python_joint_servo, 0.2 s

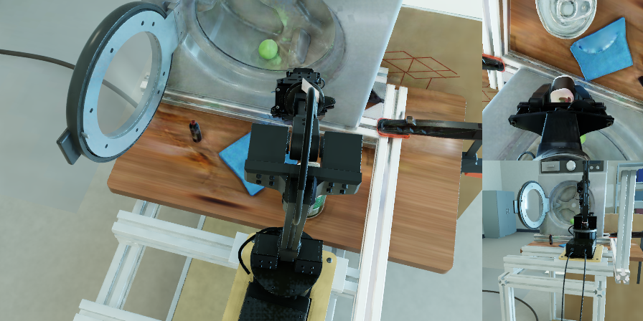R joints 8 -10 49 -4 30 -11, 255 36 125, 37 0 -93, -36 92 -14, 32. Camera -269 -17 864, 48 14 -86, 28 -96 -1
arm.servo_j([0.143, -0.182, 0.852, -0.077, 0.531, -0.200])
arm.gripper.move(0.032)

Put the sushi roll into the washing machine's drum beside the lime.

arm.servo_j([0.205, -0.216, 0.843, -0.045, 0.548, -0.263])
arm.gripper.move(0.022)
